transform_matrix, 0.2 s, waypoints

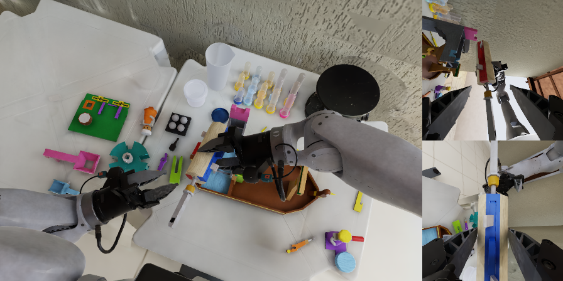R 301 94 293, -27 86 -43, 15 47 87, 46. L 218 148 301, 60 -78 17, 2 23 97, 72. Camera 100 12 897, 37 13 -92, 34 -94 0
right matrix: -0.951 0.152 -0.268 0.301 -0.168 0.474 0.864 0.094 0.258 0.867 -0.426 0.293; gripper: 0.046
left matrix: 0.797 0.024 0.604 0.218 0.583 0.230 -0.779 0.148 -0.158 0.973 0.169 0.301; gripper: 0.072

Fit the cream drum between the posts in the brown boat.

right matrix: -0.956 0.224 -0.189 0.305 -0.031 0.565 0.824 0.080 0.291 0.794 -0.533 0.292; gripper: 0.000
left matrix: 0.786 -0.034 0.617 0.215 0.618 0.076 -0.783 0.163 -0.020 0.997 0.081 0.296; gripper: 0.083
